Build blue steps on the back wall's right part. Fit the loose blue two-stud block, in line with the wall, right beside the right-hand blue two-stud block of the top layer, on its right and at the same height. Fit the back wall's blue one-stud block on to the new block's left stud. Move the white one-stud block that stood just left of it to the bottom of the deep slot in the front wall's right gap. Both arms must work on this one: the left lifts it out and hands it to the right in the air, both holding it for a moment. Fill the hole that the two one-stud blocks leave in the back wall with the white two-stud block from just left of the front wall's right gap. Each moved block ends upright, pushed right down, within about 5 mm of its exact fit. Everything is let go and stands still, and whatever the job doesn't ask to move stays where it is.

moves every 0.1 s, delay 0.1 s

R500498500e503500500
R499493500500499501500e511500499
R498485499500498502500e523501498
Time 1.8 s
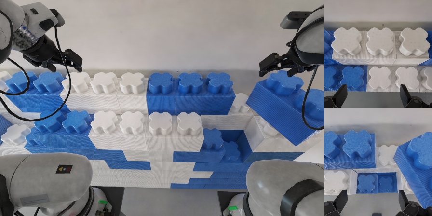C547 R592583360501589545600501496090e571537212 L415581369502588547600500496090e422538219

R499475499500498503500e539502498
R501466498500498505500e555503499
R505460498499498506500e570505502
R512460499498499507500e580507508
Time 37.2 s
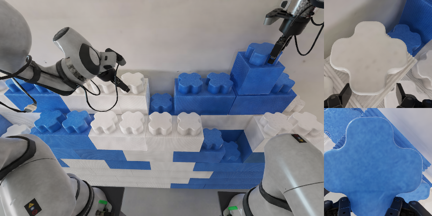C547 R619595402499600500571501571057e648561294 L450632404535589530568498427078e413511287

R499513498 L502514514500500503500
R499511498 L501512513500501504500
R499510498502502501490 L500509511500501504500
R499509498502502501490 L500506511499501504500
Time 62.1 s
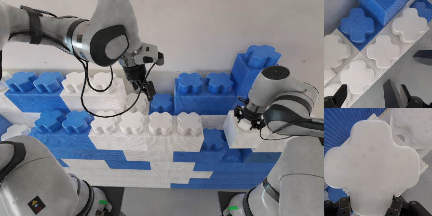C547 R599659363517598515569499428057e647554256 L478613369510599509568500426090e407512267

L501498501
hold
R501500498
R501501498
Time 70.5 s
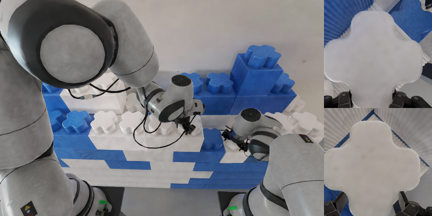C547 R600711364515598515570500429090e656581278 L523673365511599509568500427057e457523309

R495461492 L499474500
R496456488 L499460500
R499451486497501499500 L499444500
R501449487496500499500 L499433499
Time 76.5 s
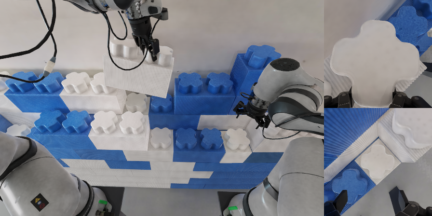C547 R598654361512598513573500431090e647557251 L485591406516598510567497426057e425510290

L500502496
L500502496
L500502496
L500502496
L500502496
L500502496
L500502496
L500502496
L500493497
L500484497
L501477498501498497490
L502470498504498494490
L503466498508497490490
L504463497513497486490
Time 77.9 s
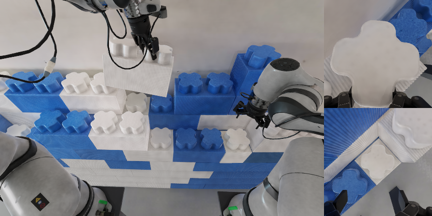C547 R598654361512599513573500431090e647557251 L485589407520597511569494428057e424510288

L505461495517497483490
L505460492519498482490
L503465489515500487490
L502469489511502492490
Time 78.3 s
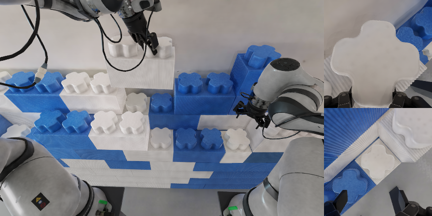C547 R598654361512599513573500431090e647557251 L486585408533592523572491431057e419510283

L503472491509503496490
L506473495508503498490
L507474498507503498490
L507475498507503498490
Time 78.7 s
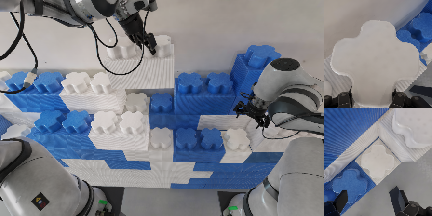C547 R598654361512598513573500431090e647557251 L485584407535590525572491432057e416510279

L507477496506503499490
L505482496504503499490
L502491496
L499499499
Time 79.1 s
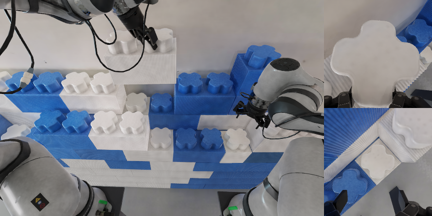C547 R598654361512598513573500431090e647557251 L487577406538588529570493429057e415510277

L498504500
L498506501
L498504502
L499502503
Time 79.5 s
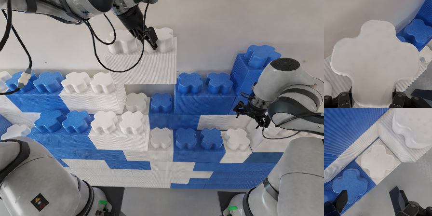C547 R598654361512598513573500431090e647557251 L487578405538588529570493429057e414510276

L499501504
L499500504
L499500504
L499500504
L499500503
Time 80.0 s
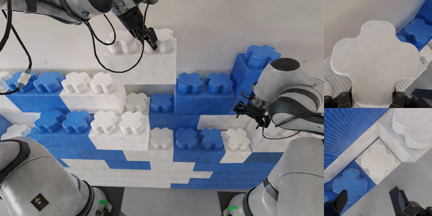C547 R598654361512598513573500431090e647557251 L486578405538588529570493429057e414510276

L500500503
L500500503
L500500503
L501500503
L501500503
L501500502
L501500502
hold
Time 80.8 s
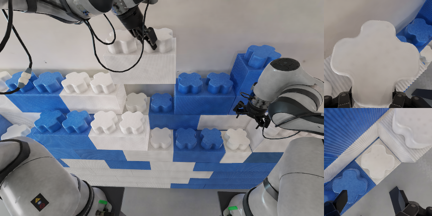C547 R598654361512598513573500431090e647557251 L486578406537588529570494429057e414510277

hold
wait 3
L500512498500499500490
L500523498499498500490
L500534498499497500490
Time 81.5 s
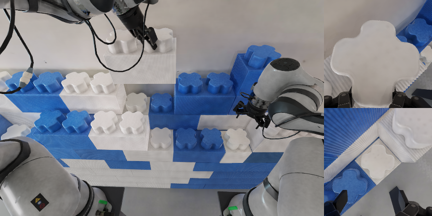C547 R598654361512598513573500431090e647557251 L486579406537588529570494429057e415510278

L500542499499496499490
L500538498500496499490
L501531497500497498490
L501523496500498498490
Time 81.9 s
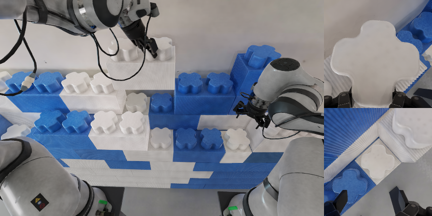C547 R598654361512598513573500431090e647557251 L486590407535589529572495430057e416510279

L502518495500498497490
L502515495500498497490
L501513495500499496490
L500512495500499496490
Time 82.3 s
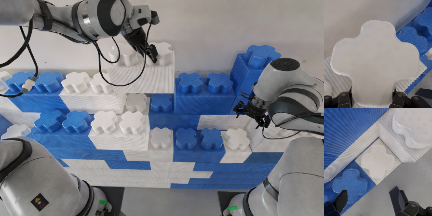C547 R598654361512598513573500431090e647557251 L485595407534589530572496431057e417510280

L499510495500499496490
L501512495500499497490
L504514495500500498490
L506516495
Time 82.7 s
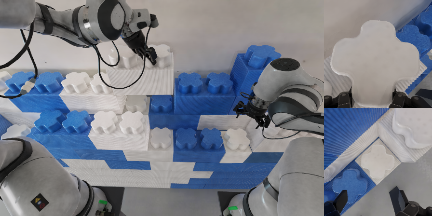C547 R598654361512598513573500431090e647557251 L485597407534589530573496432057e417510281

L507519495500500499490
L508528495499500500490
L508537494499500502490
L508546492
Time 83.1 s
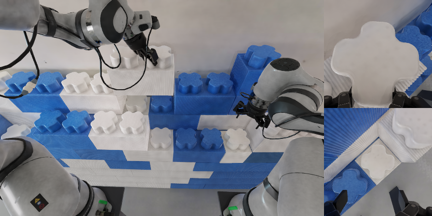C547 R598654361512598513573500431090e647557251 L486598408533589532573497431057e419510282

L507554491497500503490
L502565489496499502490
L497575488495498502490
L492581487493497501490
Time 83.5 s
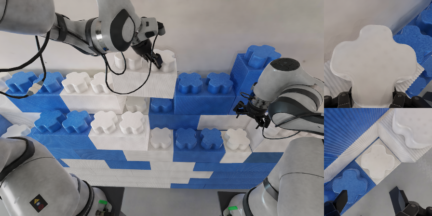C547 R598654361512598513573500431090e647557251 L492604409533588535570502429058e422510285

L486574486492495501490
L480576485490493500490
L475569484489491500490
L474567483488491500490
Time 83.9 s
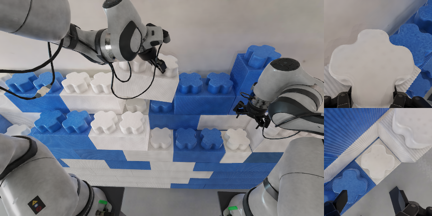C547 R598654361512598513573500431090e647557251 L495608410533587536567505426059e424510288

L474567483488491500490
L474567483488491500490
L474567483488491500490
L474567483488490500490
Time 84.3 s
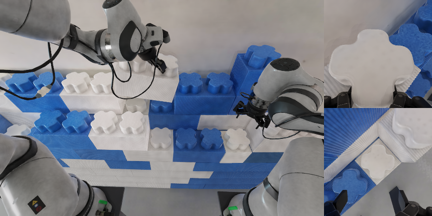C547 R598654361512598513573500431090e647557251 L495608410534587536567505426059e424510288

L474567483488490500490
L474567483488490500490
L474567483488490500490
L474567483488490500490
L474567483488490500490
L474567483488490500490
L474567483488490500490
L500500500500500500490
hold
L500496500
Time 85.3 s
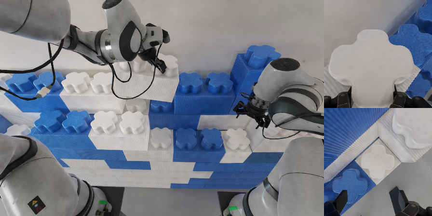C547 R598654361512598513573500431090e647557251 L495608410534586537567505426059e424510288

L499498499
L498499498
L498501496
L497503496
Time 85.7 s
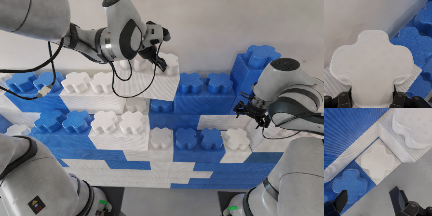C547 R598654361512598513573500431090e647557251 L495606411535586538566506426057e424510288

L497503495
L497503495
L497499496
L497494497
L496490496499500499490
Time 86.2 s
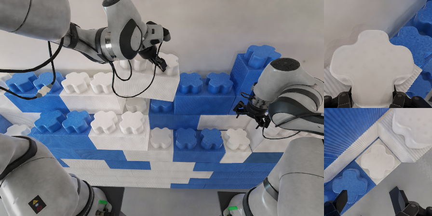C547 R598654361512598513573500431090e647557251 L495606411534586537566506425057e424510288

L496488495499500498490
L495486492500500496490
L494485489500501495490
L493483487500501493490
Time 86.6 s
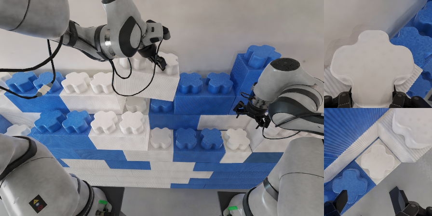C547 R598654361512598513573500431090e647557251 L495605411534587537566506425057e424510287

L493481484500502492490
L493481482500503492490
L493482480500503492490
L496486481500503493490
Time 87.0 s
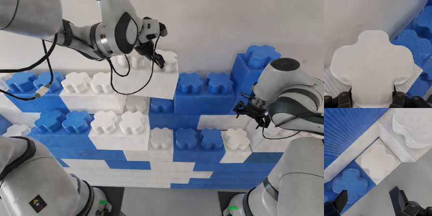C547 R598654361512598513573500431090e647557251 L493602411537585536566503425057e422510285

L498489483501503494490
L500492485501502494490
L501494487500502495490
L501494488500502495490
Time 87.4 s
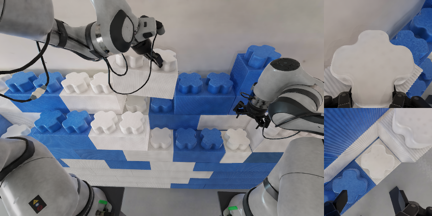C547 R598654361512598513573500431090e647557251 L492601409539585536566502425057e420510283

L501493489501502495490
L500494490501502496490
L499495492
L499496495
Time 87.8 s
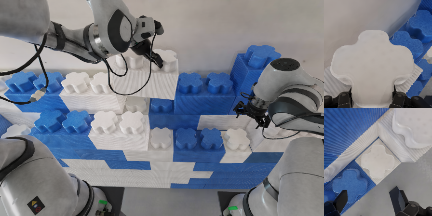C547 R598654361512598513573500431090e647557251 L492599407543583535564499423057e418510282

L500498499
L501500502
L501501504
L501502505
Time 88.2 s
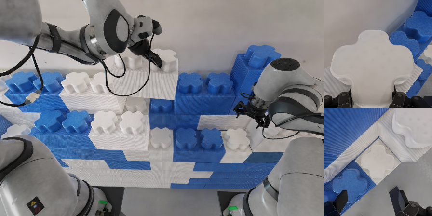C547 R598654361512598513573500431090e647557251 L492598405544583535564499423057e416510280

L501502505
L501502504
L501502504
L501503504
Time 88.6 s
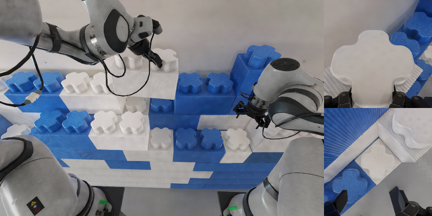C547 R598654361512598513573500431090e647557251 L492598406544582536564499423057e416510280

L501503503
L501503503
L501503503
L501502503
L501500502
L501499502
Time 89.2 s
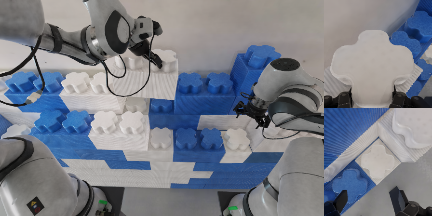C547 R598654361512598513573500431090e647557251 L492600406543583536564499424057e417510281

L501497502
L501497502
L501498501
hold
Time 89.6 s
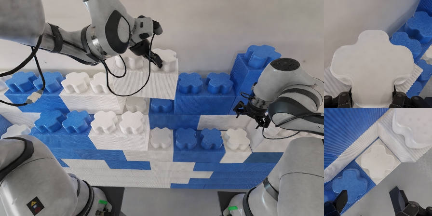C547 R598654361512598513573500431090e647557251 L492599406543583536565500424057e417510281

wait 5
L502498499500499500490
L503497499501499499490
L501498500501498498490
L499499500501498497490
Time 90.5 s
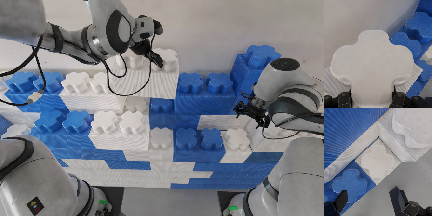C547 R598654361512598513573500431090e647557251 L493599406543582536564500423057e417510281

L497501500501498496490
L495503500501499496490
L494506499502499496490
L494508499502500496490
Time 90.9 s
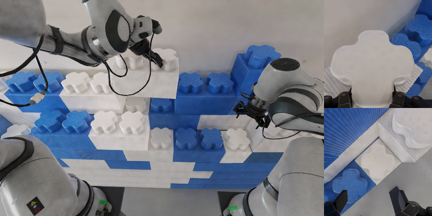C547 R598654361512598513573500431090e647557251 L492599407546581536565497424057e417510282

L495507498502500497490
L495508497
L496509497
L496509496
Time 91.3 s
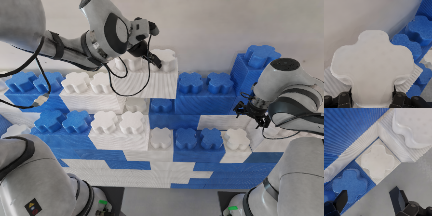C547 R598654361512598513573500431090e647557251 L491600407548580537565496424057e416510282

L497508496
L497506497
L497505497
L497504497
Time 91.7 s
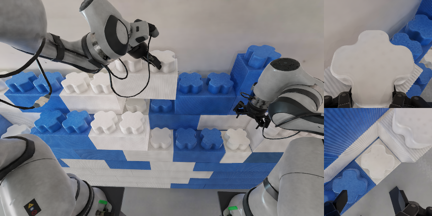C547 R598654361512598513573500431090e647557251 L491602407548580537565496424057e416510283

L497503497
L498501498
L498499498
L499498499
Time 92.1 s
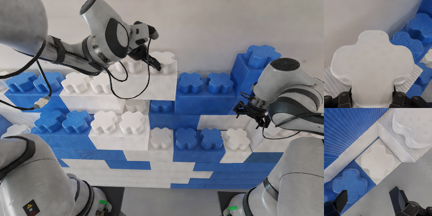C547 R598654361512598513573500431090e647557251 L491603407548580538565497424057e416510283

L500497498
L500497498
L500497498
L500497498
L500497498
L500497498
L500498498
L500498498
L500499498
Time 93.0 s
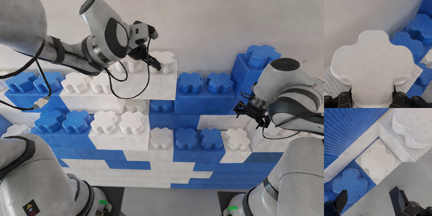C547 R598654361512598513573500431090e647557251 L491602407548579538565497424057e416510283

L500500498
hold
hold
hold
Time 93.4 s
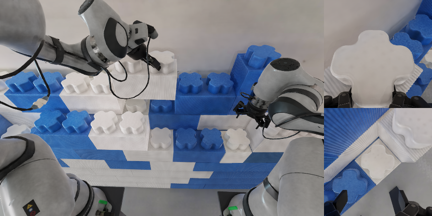C547 R598654361512598513573500431090e647557251 L490602406548579538565497424057e415510282

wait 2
L498506501499500499490
L497513501
L496524502500500498490
L496533503
L497541505
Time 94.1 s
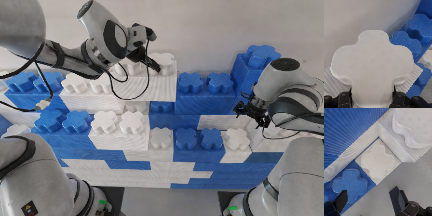C547 R598654361512598513573500431090e647557251 L489606405551577537565494424057e415510284

L500546506
L502544508500500504490
L503541510500500504490
L503534511500499504490
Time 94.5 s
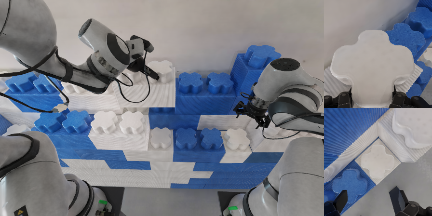C547 R598654361512598513573500431090e647557251 L489617404553577537564492424057e417510288

L503529513501499504490
L503527514501499504490
L501530514500499504490
L500531513499499504490
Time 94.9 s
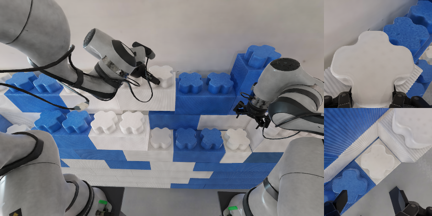C547 R598654361512598513573500431090e647557251 L489621404553576539564495423057e420510291

L500535511497498504490
L499538509496498504490
L499540508495498504490
L498542506494498504490
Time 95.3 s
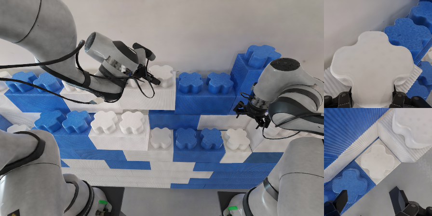C547 R598654361512598513573500431090e647557251 L490622405553574541564497423057e423511292

L498543505493498504490
L499540506495499505490
L502535505495500504490
L503530505496500503490
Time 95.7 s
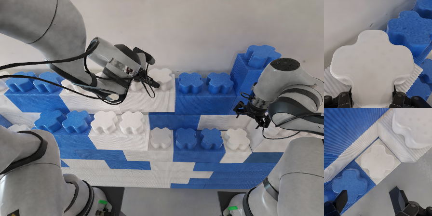C547 R598654361512598513573500431090e647557251 L489629405551576539565496424057e427511295

L503523505497500502490
L503518505
L503515505
L503513505
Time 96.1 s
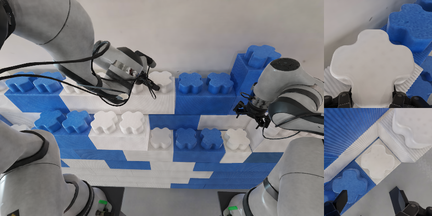C547 R598654361512598513573500431090e647557251 L489631405550577539565496424057e430512296

L503513505
L503512505
L502510504
L502507503
